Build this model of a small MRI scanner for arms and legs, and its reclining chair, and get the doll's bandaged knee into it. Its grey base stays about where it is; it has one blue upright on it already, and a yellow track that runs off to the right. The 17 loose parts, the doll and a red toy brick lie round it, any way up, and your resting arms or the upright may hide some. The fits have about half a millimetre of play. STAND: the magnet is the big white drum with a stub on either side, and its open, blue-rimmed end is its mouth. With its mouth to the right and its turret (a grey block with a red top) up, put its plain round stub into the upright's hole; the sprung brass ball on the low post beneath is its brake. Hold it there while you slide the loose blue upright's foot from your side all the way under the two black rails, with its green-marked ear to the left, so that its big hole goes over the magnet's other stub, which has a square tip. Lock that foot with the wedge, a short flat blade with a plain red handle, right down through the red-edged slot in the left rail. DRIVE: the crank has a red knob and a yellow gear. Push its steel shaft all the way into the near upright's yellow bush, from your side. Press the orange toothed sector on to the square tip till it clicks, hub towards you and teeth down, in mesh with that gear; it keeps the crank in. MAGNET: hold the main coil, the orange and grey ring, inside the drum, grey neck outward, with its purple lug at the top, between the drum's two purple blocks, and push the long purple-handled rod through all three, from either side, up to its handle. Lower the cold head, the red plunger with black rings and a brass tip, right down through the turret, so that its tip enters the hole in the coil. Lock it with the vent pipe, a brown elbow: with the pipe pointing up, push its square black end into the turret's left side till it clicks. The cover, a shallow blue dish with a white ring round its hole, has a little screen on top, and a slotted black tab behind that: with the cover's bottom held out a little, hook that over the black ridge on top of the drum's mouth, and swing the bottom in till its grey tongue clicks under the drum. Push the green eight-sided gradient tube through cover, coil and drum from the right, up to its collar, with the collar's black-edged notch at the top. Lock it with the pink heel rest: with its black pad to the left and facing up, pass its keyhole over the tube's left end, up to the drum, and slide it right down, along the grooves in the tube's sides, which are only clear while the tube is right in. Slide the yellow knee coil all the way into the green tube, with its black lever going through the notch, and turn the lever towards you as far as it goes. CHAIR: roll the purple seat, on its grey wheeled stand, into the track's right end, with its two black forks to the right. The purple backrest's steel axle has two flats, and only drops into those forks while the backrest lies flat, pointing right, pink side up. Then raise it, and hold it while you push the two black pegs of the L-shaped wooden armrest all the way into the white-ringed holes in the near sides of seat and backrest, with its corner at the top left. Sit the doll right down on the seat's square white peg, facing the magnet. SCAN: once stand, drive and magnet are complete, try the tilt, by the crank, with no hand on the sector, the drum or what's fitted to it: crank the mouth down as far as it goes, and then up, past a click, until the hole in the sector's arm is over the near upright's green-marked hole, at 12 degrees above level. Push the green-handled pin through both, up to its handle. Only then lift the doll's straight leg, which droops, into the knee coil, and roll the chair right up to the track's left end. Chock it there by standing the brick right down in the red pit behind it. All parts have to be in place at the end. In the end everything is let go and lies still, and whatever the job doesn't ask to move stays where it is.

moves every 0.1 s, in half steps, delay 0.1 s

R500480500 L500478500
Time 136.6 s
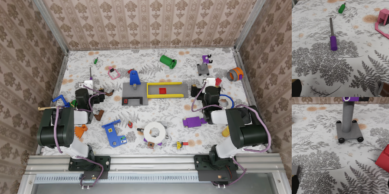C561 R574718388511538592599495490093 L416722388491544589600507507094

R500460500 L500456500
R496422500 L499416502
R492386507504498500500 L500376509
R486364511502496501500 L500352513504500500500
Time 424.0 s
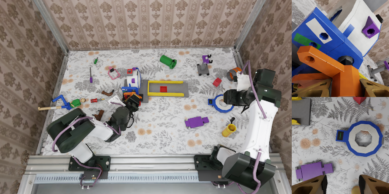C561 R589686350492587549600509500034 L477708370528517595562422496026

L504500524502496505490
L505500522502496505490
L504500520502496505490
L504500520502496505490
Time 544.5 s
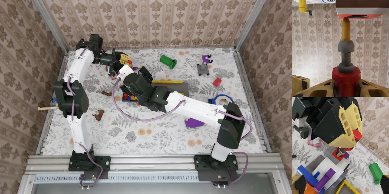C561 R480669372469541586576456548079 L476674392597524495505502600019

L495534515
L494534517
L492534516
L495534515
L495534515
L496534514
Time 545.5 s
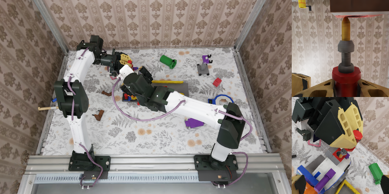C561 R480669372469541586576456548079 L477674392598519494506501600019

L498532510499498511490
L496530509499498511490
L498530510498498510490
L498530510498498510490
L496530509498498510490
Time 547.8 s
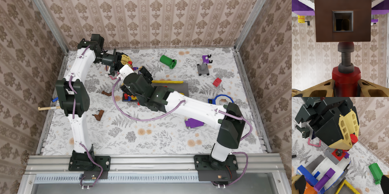C561 R480669372469541586576456548079 L476679395595532497503501600019

L506444487498502490490
L506450487499502488490
L506460487499502488490
L506470487498502490490
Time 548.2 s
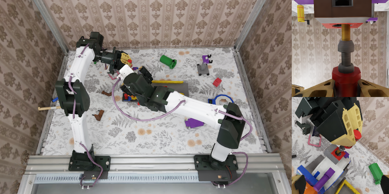C561 R480669372469541586576456548079 L476675395594533497503501600019

L505474489500502491490
L505478489501502494490
L502482490
L502484492
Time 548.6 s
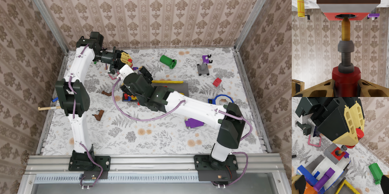C561 R480669372469541586576456548079 L477674395596529496504502600019

L501488494
L500488496
L500490496
L499494497
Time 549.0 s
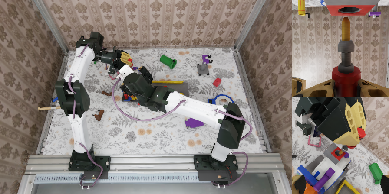C561 R480669372469541586576456548079 L477672394596528496504502600019

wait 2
L499504502
L499504502
L499504502
L499504502
L499504502
L499504502
L499504502
L499504502
L496504505
L490504506499498497490
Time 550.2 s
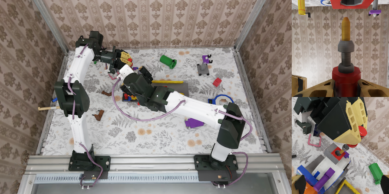C561 R480669372469541586576456548079 L477672393596528496504501600019

L489504508500498496490
L489506510499498493490
L489506508500500491490
L487508509500500491490
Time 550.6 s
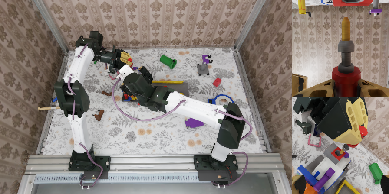C561 R480669372469541586576456548079 L477671393596527495505501600019

L486516511500500491490
L486526511497498492490
L488534512494498493490
L490542511495498496490
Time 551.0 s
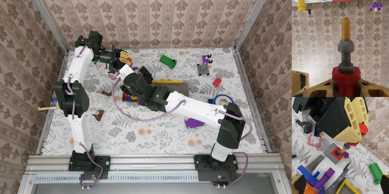C561 R480669372469541586576456548079 L477671393597525495505500600019

L491536514
L490530515
L492524512
L495528511
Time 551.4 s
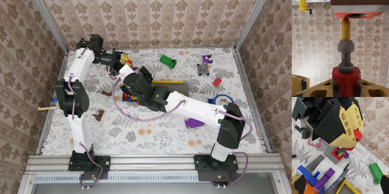C561 R480669372469541586576456548079 L477674393597523494506502600019

L495532511
L495534511
L494534513
L492534512497498505490
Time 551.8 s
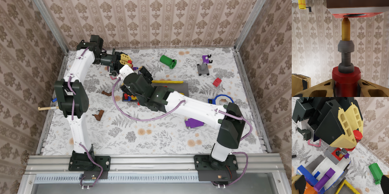C561 R480669372469541586576456548079 L477674393598520494506500600019

L492536512497498507490
L492534512497498507490
L492534512497496507490
L494534513495496506490
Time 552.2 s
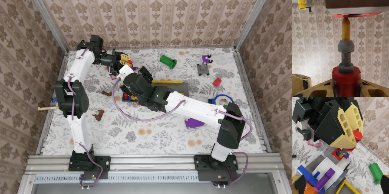C561 R480669372469541586576456548079 L477674393598520494506499600019

L494534513495496506490
L495534511495498506490
L495532511497498507490
L495532511497498507490
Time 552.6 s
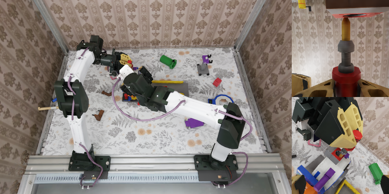C561 R480669372469541586576456548079 L477674393598519494506499600019

L495530511497498507490
L496528509497498507490
L496528509497498507490
L496528509498498508490
L496528509498498508490
L496528509498498508490
L496528509498498508490
L496528509498498508490
L496528509498498508490
L497528507498498508490
L496528509498498508490
L497518505497498505490
L498508504
L499500502498498504490
L500490500499498502490
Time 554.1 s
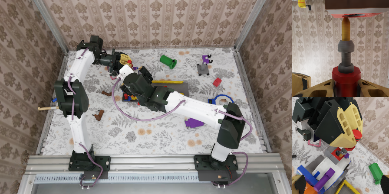C561 R480669372469541586576456548079 L477674393598518494506500600019

L498486499
L499482497
L496482500500498504490
L491482505501498507490
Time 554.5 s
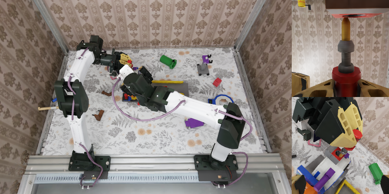C561 R480669372469541586576456548079 L477674393598519494506501600019

L488482506501498512490
L489484504501498512490
L495470491
L502454486504502495490
